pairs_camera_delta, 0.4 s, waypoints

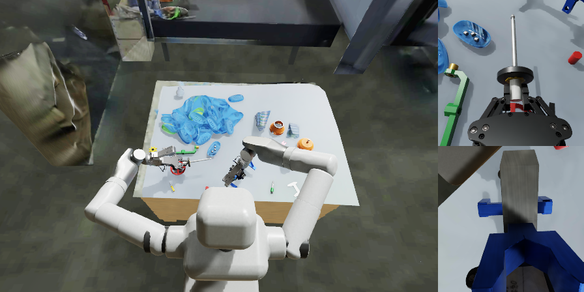R 86 167 1245, -22 58 78, -77 -60 23, 14. L -194 95 1284, 84 13 53, 18 85 -49, 16. Camera 1243, 1 -51 -86

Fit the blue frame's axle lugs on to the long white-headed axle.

R: position x=-4 y=-2 z=-1 rotation rx=-0.1 ry=+1.3 rz=+3.4 grip=-14 | L: position x=+0 y=+0 z=+0 rotation rx=-0.1 ry=+0.0 rz=+0.0 grip=-16
